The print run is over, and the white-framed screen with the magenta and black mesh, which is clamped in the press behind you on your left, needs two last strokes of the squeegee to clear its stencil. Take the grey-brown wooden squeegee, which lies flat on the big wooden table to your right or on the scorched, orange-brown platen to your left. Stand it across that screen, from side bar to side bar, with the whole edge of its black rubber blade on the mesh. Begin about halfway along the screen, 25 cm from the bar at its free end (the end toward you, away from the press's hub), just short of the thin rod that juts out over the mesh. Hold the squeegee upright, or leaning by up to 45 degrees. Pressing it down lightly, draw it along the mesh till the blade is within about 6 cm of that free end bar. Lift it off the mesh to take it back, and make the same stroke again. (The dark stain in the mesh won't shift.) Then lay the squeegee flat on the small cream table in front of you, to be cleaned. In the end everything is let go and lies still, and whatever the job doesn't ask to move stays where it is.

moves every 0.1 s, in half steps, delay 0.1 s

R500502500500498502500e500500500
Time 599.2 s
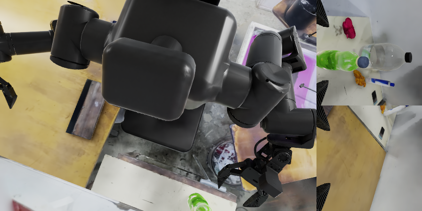C578 R352689280515559420402502483095e423671352 L558690208454557432418501557095e593652334

R503506497506494507500e499498502
R505514495512488516500e497496507
R510520489518482523500e498494509
R514526489521476530500e497492513
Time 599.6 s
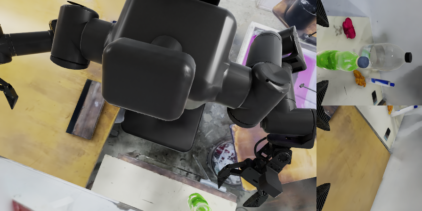C578 R353691280515564425403496477095e422671353 L558690208454557432418501557095e593652334

R519530485525468535500e497490515
R525534486528462539500e496488517
R533538484529456543500e496486517
R541542484531448544500e494484520
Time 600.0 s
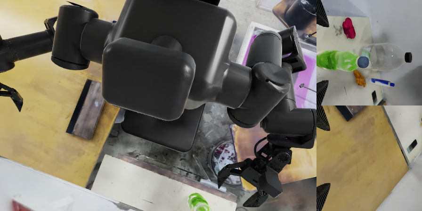C578 R357699277510582444418475448095e421668356 L558690208454557432418501557095e593652334

R552546484531442544500e492482520
R562546485531436544500e495482522
R574550491530430540500e495482522
R581552495528426539500e495480522
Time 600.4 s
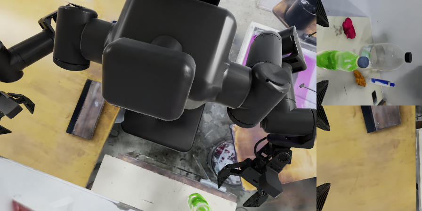C578 R369708274501594467461470413095e420665360 L558690208454557432418501557095e593652334

R589556504527422537500e495480524
R597556512526420531500e495478522
R602556523525420527500e495478522
R602554533524420523500e494478520
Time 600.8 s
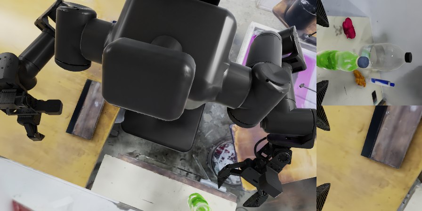C578 R387719276491598483522485404095e419661364 L558690208454557432418501557095e593652334

R605550543525422517500e494480520
R598544551524424515500e496480517
R591538557521428511500e498480517
R584532560518434508500e498480519
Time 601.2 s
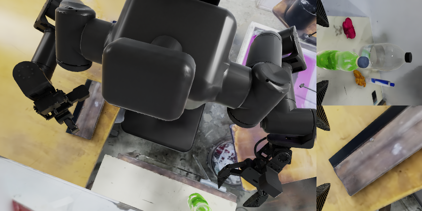C578 R406729286485599493570505429095e419657368 L558690208454557432418501557095e593652334

R574528561515442505500e500482516
R563522559515448503500e499484513
R552516554515456503500e498488509
R541510542511466502500e497490507
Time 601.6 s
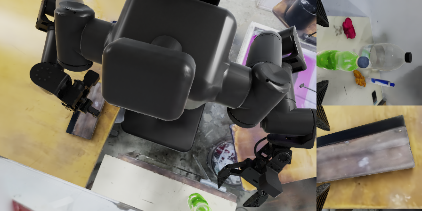C578 R417733296484599497590513458095e418655370 L558690208454557432418501557095e593652334

R528506530506476501500e499492506
R517504521504486499500e499494504
R508502508502494500500e498498500
hold
